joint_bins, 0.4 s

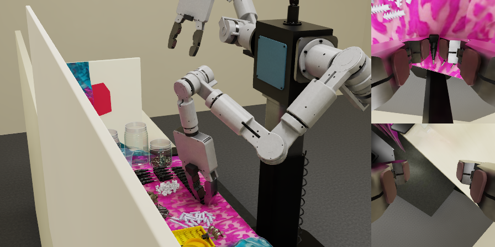R joints 101 37 111 99 -53 96 -23, 256 -522 408, 30 -3 -95, 61 -76 22, 101. L joints -133 -91 136 -90 -50 121 -86, 428 194 14, -23 -9 -97, 35 -94 0, 30. Camera 1044 1641 870, -33 -88 -34, -94 35 0

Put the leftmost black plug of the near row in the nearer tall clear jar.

128 128 128 128 128 128 128 255 129 128 129 128 129 126 129 45
